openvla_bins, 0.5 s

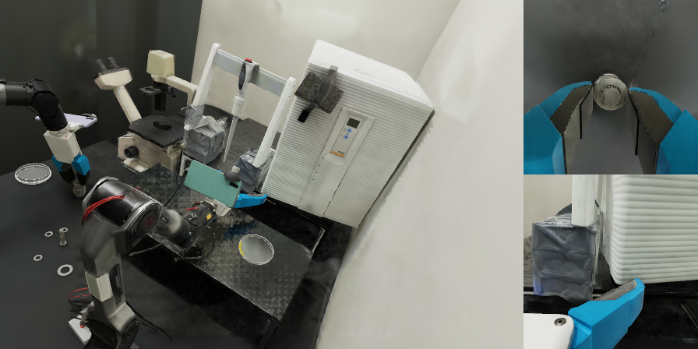R -61 30 972, 41 -36 84, 87 44 -23, 157. L -610 17 985, -16 66 73, 98 20 4, 31. Camera 782, 27 -79 -54

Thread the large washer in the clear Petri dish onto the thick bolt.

128 128 128 128 128 128 255 128 130 129 129 128 127 72
